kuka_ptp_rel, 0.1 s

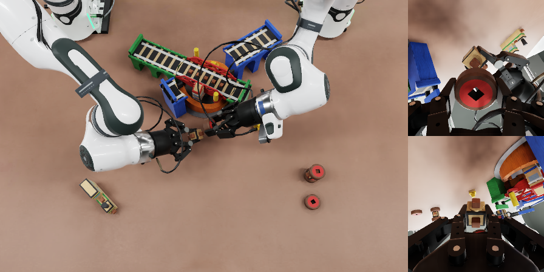R joints 7 48 27 -85 42 122 82, 539 -25 146, -37 73 -58, -93 -26 26, 32. L joints -57 27 24 -111 -93 133 -31, 527 30 200, 7 -81 -58, 90 -21 39, 52. Camera 859 22 1059, -33 -1 -94, 0 100 -1

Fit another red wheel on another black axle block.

R: GRIP(0.0)
L: PTP_REL {A1 0.19, A2 -0.02, A3 -0.23, A4 0.03, A5 -0.03, A6 0.07, A7 0.01}
L: GRIP(11.7)
